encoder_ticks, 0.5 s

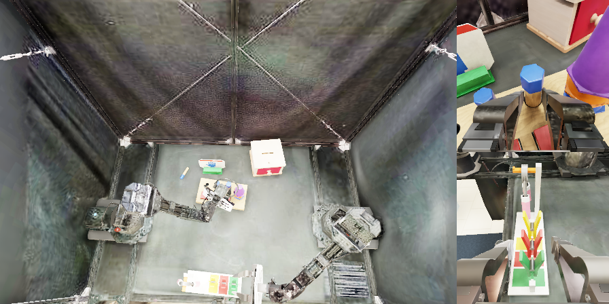R joints 45 14 22 -85 41 -68, -249 -18 152, 6 86 -51, 100 -7 0, 46. L joints 0 25 30 -86 -51 43, 162 25 51, 76 -43 -49, -51 -86 -4, 21. Camera -231 -4 1239, 44 2 -90, 3 -100 -1
2555,2211,2295,1085,2512,1276,46,2043,2332,2391,1071,1469,2540,21

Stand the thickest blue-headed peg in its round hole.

2555,2211,2295,1085,2512,1276,46,2044,2347,2392,1083,1467,2514,0
